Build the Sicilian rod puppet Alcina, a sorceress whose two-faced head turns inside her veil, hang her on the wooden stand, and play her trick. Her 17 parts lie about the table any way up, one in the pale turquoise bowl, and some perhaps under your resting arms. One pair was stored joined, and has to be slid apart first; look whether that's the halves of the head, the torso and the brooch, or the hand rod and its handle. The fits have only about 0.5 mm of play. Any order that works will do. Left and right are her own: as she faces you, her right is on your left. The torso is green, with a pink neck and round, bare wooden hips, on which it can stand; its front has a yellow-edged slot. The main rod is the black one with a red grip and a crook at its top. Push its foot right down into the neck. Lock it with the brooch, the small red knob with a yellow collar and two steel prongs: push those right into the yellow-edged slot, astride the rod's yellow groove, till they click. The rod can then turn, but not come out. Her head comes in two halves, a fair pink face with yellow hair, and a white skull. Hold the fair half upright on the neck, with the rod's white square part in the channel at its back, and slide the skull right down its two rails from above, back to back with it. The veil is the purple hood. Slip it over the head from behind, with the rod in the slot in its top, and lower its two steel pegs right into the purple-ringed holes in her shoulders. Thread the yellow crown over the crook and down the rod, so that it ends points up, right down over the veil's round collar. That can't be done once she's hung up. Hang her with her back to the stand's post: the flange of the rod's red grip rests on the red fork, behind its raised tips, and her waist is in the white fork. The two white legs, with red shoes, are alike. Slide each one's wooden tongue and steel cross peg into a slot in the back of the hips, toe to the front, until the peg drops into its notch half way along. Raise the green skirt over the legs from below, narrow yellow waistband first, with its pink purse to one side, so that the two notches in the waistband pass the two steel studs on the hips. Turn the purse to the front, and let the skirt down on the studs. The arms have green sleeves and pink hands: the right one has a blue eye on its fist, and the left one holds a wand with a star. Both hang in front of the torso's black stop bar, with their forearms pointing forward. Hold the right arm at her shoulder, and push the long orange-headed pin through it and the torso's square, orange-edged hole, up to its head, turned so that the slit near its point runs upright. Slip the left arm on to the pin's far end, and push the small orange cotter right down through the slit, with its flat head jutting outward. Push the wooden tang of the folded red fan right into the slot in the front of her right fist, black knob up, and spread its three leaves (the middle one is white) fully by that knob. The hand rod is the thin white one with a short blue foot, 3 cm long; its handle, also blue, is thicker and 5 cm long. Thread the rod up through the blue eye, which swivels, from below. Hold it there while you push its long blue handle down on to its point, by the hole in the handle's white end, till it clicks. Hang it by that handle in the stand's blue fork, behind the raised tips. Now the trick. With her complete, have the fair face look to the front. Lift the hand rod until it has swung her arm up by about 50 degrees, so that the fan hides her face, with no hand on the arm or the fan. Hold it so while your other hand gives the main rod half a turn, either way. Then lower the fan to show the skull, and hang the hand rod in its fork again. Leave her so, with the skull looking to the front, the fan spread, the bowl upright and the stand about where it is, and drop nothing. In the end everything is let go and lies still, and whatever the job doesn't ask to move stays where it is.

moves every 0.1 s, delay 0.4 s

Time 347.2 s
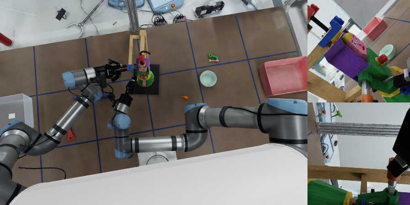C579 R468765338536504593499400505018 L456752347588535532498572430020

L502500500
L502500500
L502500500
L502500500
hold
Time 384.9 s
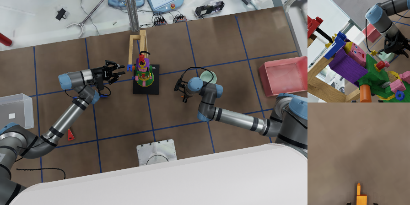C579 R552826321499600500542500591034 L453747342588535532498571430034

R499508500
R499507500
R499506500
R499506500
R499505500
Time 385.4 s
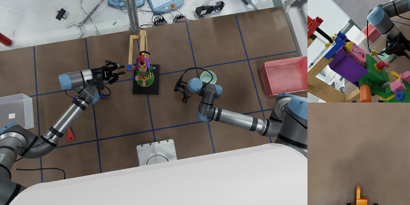C579 R552829322499600501542500591034 L453747342588535532498571430034

R499505500
R500505500
R500504501
R500504501
R500504501
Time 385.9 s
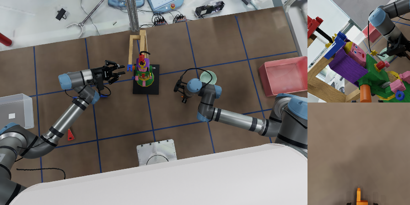C579 R551831321499600501542500591034 L453747342588535532498571430034

R499504500
R499504500
R499504500
R499504500
R500504500
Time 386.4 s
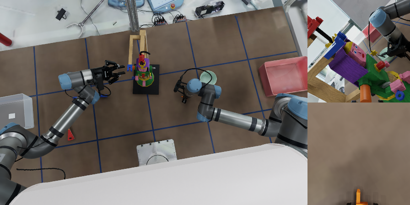C579 R551832322499600501542500591034 L453748342588535532498571430034

R500503500
hold
hold
hold
R500500500500500500465
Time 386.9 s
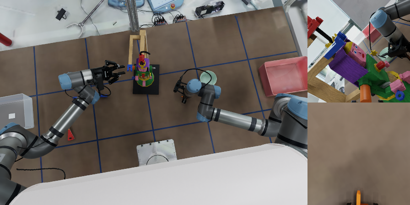C579 R551833322499600501542500591034 L453747342588535532498571430034

R500500500500500500465
R500500500500500500465
hold
R500500500500500500477
R500500500500500500483
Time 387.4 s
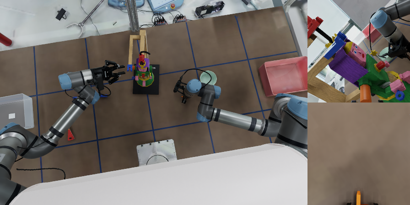C579 R551834322499600501542500591034 L453747342588535532498571430034

R500500500500500500483
R500500500500500500483
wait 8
R500486500500501500490 L504500487503498503487
R500473500499502500490 L509499475505496506487
R492451499496513500490 L515498453509491511487
R485432499492523501490 L519496435512488516490
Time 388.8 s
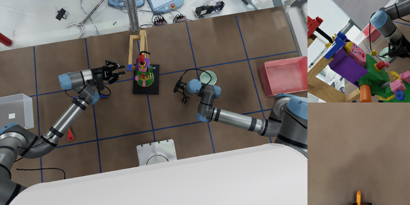C579 R551834322499600501542500591017 L453747342588535532498571430034

R471422496488536501490 L522494420516484520493
R457415495484545502490 L523492410519482524500
R445415493482551502490 L521491409520481526500
R435417492481555502490 L519490411521481527500
R428420491480557502490 L516490418520481527500
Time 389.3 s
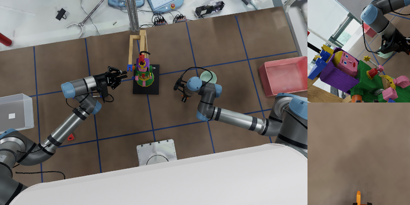C579 R550825321499600498550502586017 L457747333583539540496575434021

R423423490480557502490 L515491424520481527500
R419426490480556502490 L515492431520481527500
R418428490480555502490 L516493436520481527500
R417431491481553502490 L519498448522480528500
R417431491482551502490 L523501459523479529500
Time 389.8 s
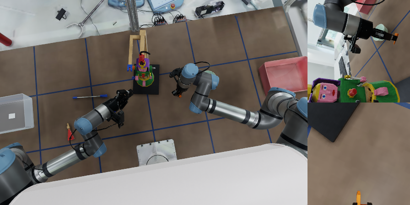C579 R534801319492598482586516548017 L465745307562546564488585450021

R418431492483547502490 L524508484520482525500
R419431492484544502490 L525515506516485521500
R428436493486537501490 L520513512511490514500
R437441494489530501490 L514510512507494508500
R456457496492520501490 L508506508504497504500
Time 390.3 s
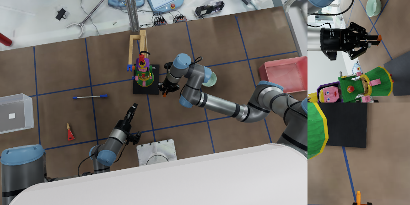C579 R509780316476593472597522490017 L471745291533544584472589464021

R472472498495513500490 L503502505502498502500
R484484499498507500490 L501501503
R492491500499503500490 L500500502
R496495501
R499497501
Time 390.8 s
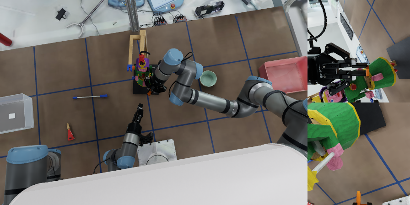C579 R488762313464589471586519453017 L477748292518537591462588471021

R500498501
hold
hold
hold
hold
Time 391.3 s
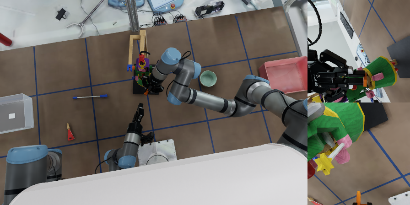C579 R485759313463588471584519449017 L477749293517537591462588471021

hold
L502502505
L504504510
L506507515
L508509518
L509510520
L507508516
L507507516
L507507515
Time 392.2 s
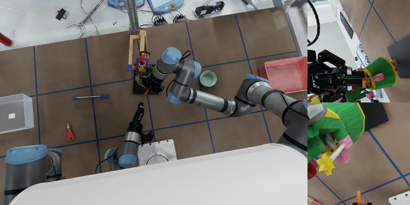C579 R485759313463588471584519449017 L477749295517537591462588471021

L507507515
L507507515
L507507514
L506506513
L505505510
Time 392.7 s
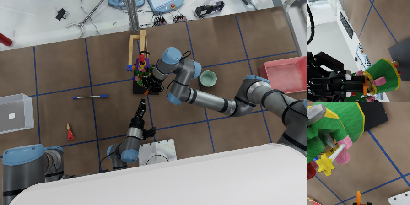C579 R485759313463588471584519449017 L479752300517537591462588471021

L504504509
L503504508
L503504508
L503503508
L503503508
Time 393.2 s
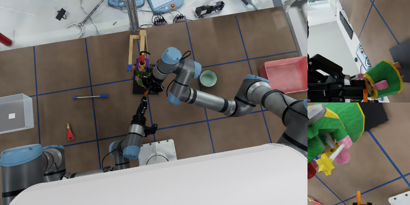C579 R485759313463588471584519449017 L481754303517537591462588471021

L502503508
L502503507
L502503507
L502502506
L502502506
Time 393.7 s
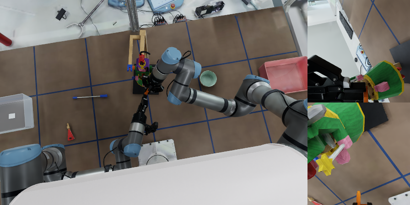C579 R485759313463588471584519449017 L482755305517537591462588471021

L502502505
L501502505
L501502505
L501502504
L501501504
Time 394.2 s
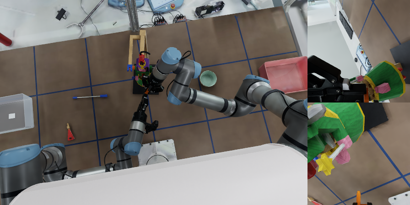C579 R485759313463588471584519449017 L482756307517537591462588471021

L502501504
L502501504
L502502504
L502502504
L501502504
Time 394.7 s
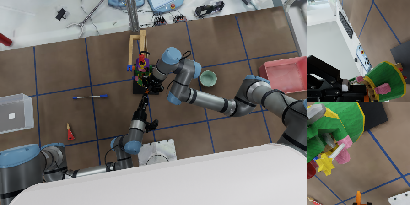C579 R485759313463588471584519449017 L482756309517537591462588471021

L501501504
L501501503
L501500502
hold
L501500501500500500479
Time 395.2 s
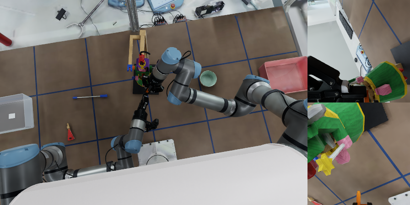C579 R485759313463588471584519449017 L482756310517537591462588471021

L501500501499500500479
L500500500499500500479
hold
L500500500500500500487
L500500500500500500494
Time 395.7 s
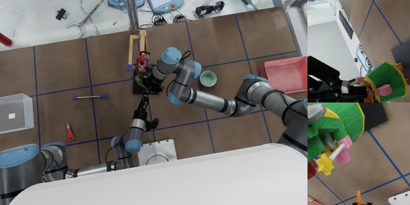C579 R485759313463588471584519449017 L483757310517537591462588471021

L500500500500500500494
L500500500500500500494
hold
hold
hold
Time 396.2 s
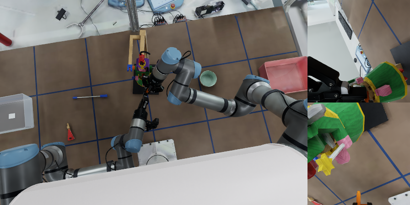C579 R485759313463588471584519449017 L483757310517538591462588471007

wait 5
R500500500500500500514
R500500500500500500514
R500500500500500500514
R500500500500500500514
R500500500500500500511
hold
hold
hold
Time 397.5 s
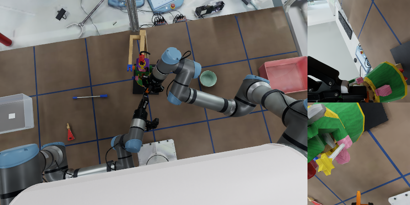C579 R485759313463588471584519449025 L483757310517538591462588471007

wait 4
R503493502
R506486505
R511473509
R516461512
R514466510
R510475508
R506485504
R503491502
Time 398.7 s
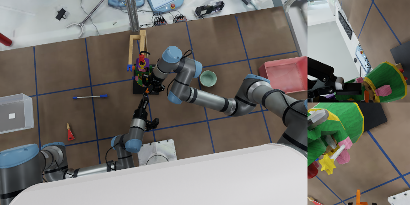C579 R487756314463588471584518449031 L483757310517538591462588471007

R501495501
R501497500
R500498500
hold
hold
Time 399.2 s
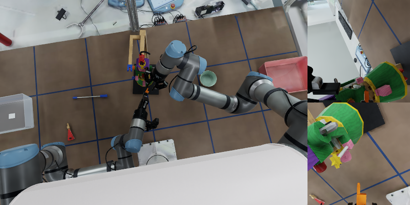C579 R489750317463588471584518449031 L483757310517538591462588471007

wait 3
R514500502
R527500505501501500500
R551500509503501499500 L508489501500505500494
R570501513505502499500 L516479502500509500494
R586501516506503499500 L528462503500519500494
R597501517508503499500 L536448504501528500494
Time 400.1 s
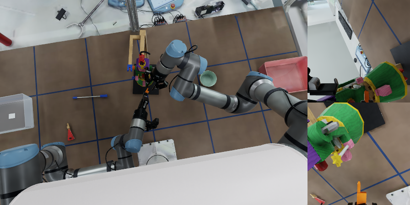C579 R490749317463588471584519449031 L483757310517538591462588471007

R603501518509504498500 L540437509501535500494
R607501518509504498500 L541429513501541500494
R601500517508503498500 L540430530500541504494
R595500516507503499500 L538433544498539507494
R557501511508504501500 L534450561493528515494
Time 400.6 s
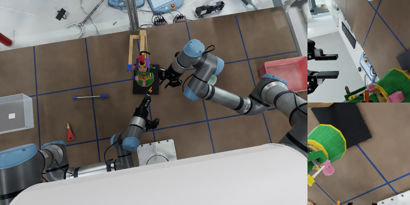C579 R511749321463590476583521449031 L488750311529538588458588475007

R522501507509506504500 L531468573488517523494
R487502503514509507500 L522482575484503527494
R463503502519512510500 L515491572481492529494
R449503500523515513500 L507495563479482527494
R443503499526517516500 L502496554479475526494
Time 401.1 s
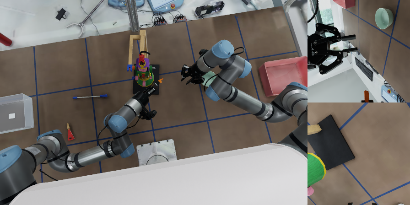C579 R538749325463592485581525448031 L501731322558543570447584492007

R441501499528519517500 L497495543477469523494
R442500499529520518500 L494493535477465521494
R443499498529520519500 L491491526476461518494
R445499498529520519500 L490489520475459516494
R445499498529520519500 L488489512474456513494
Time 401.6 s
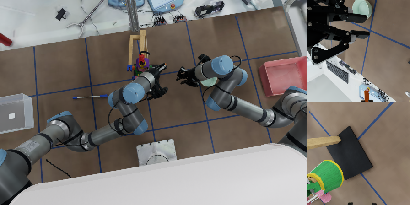C579 R528750327454588509571544445031 L506728342536569562428563472007

R445499498529520518500 L487488505474453511494
R442500498529520518500 L485492497473450509494
R440502497529519517500 L484495491472448507494
R441503496526517515500 L481507486474451504494
R442503496523515513500 L479518482475453502494
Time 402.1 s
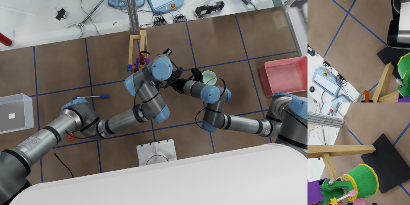C579 R511750327444569545550572451031 L504727351499588548438537431007

R457504496516511509500 L479527485481464501494
R471504496510507505500 L481534488487475500494
R484504497505504503500 L484534493492485500494
R492504498502502501500 L487532496496492500494
R497503499 L489526499497495501494
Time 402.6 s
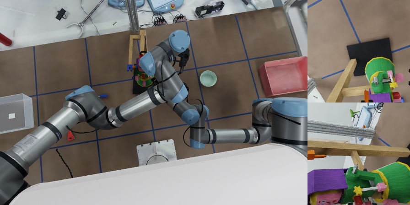C579 R493749327445543572528590467031 L499728348476596515479510403007

R499503499 L493517500
R500503499 L496510500
R500503499 L498507500
L499504499
L499503499
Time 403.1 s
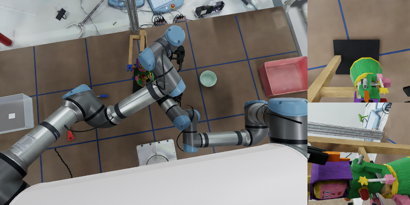C579 R487749326447536577522593472031 L495736346475597503496502400007

L500503499
L500502499
hold
hold
hold
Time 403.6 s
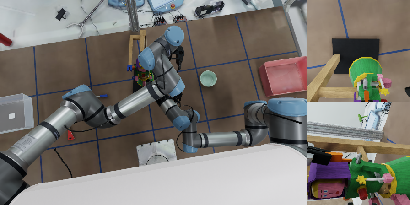C579 R487750326447536577523593472031 L494738346474597501497501400007

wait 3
L500500501
L500501501
L500502501501501499494
L500503501
L500503501
L500503500
L500503500
L500503500
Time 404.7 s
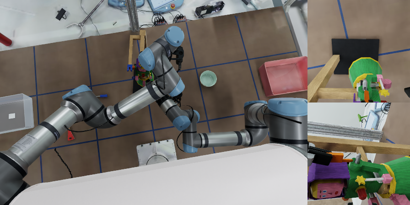C579 R487750326447536577523593472031 L494739346474597501497500400007

L500503500
L500503500
L500503500
L500503500
L500503500
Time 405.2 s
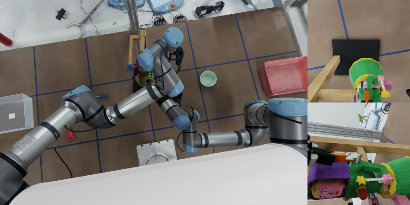C579 R487750326447536577523593472031 L494740346475597502497501400007

L500503500
L500503500
L500502500
L500502500
L500503500
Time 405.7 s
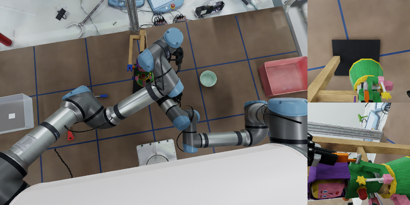C579 R487750326447536577523593472031 L494741346475597502496501400007

L500503500
L500503500
L500503500
L500503500
L499503500
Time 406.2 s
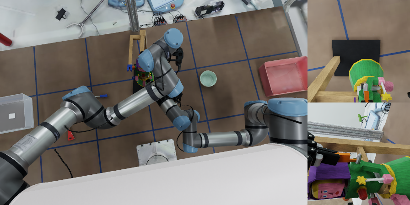C579 R487750326447536577523593472031 L494742346475597502496501400007

L499503500
L499504500
L500503500
L500503500
L500503500
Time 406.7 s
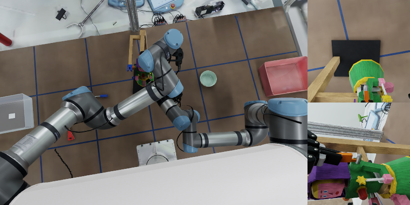C579 R487750326447536577523593472031 L494743346475597502496501400007

L500503500
L500503500
L500502500
L500502500
L500502500
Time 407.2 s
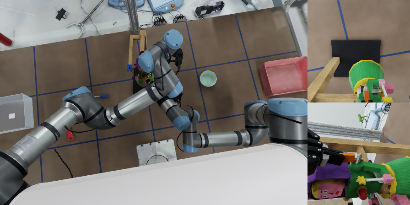C579 R487750326447536577523593472031 L494744346475597502496501400007

L499502500
L499502500
L499502500
hold
hold
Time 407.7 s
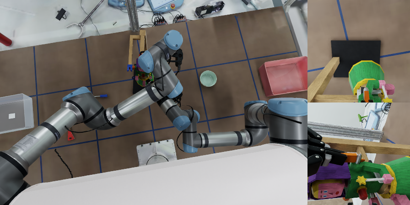C579 R487750326447536577523593472031 L494745346475597502496501400007

hold
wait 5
L500500500500500500515
L500500500500500500515
L500500501500500500515
L500500501500500500515
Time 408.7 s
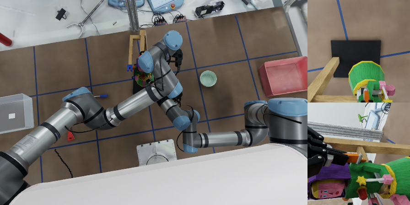C579 R487750326447536577523593472031 L494746346475597502496501400007

L500500501500500500512
hold
hold
hold
hold
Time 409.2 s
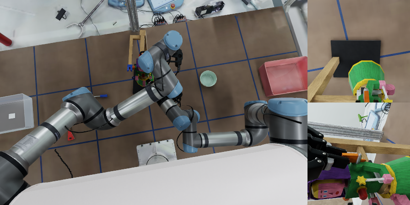C579 R487750326447536577523593472031 L494746346475597502497501400022

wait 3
L502491499
L504483499
L508470499
L511459498
L509465499
L506474499
L503484499
L502492499
L501496499
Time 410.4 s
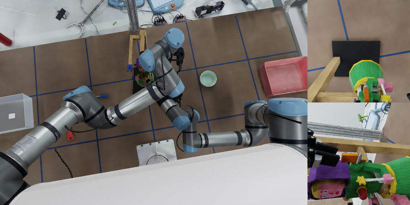C579 R487750326447536577523593472031 L495740346475597502496501400022

L500498500
hold
hold
hold
hold
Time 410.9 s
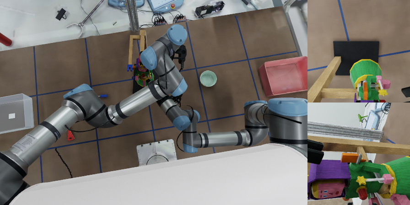C579 R487750326447536577523593472031 L496735346475597502496501400022

hold
R513499503
R527499505
R551499509 L498507488500500500509
R570497513 L497514475500500500509
R586497515 L493527454499500499509
R596497517 L490539435497500499509
R602496518 L486547421495500497505
R606496518 L482551411492500496500
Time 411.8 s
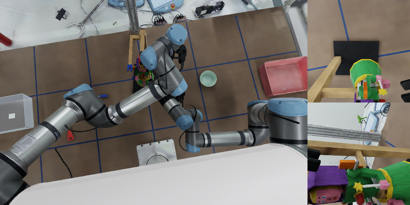C579 R491751327447536577523593472031 L496735346475597502496501400022

R600495517 L477553406490500494500
R594495516 L474553402488500493500
R569495512 L471561409486502492500
R546496508 L470569417485504491500
R526496504 L469580429485506490500
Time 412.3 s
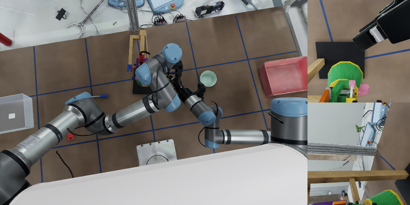C579 R521751332447536577523593472031 L493746327477597499496498400031

R513497502 L469588439485509489500
R506497501 L466592445486511489500
R503497501 L463594449486513488500
R501498500 L457593450488514488500
L453591450489515488500
